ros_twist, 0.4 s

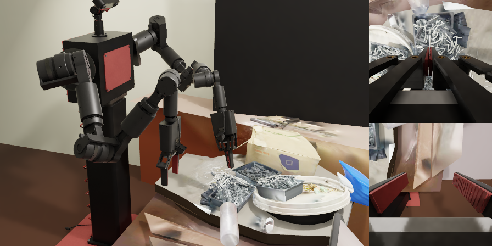R 433 -435 217, -2 1 -100, -1 -100 -1, 86. L 564 -100 145, 26 -24 -93, -93 20 -31, 1. Camera 937 -1676 912, -32 88 -34, 94 34 0

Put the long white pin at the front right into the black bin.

right_twist: {linear: {x: 0.000, y: 0.000, z: 0.000}, angular: {x: 0.00, y: 0.00, z: 0.00}}
right_gripper: {position: 0.086}
left_twist: {linear: {x: 0.003, y: -0.003, z: -0.029}, angular: {x: 0.00, y: 0.00, z: 0.00}}
left_gripper: {position: 0.000}
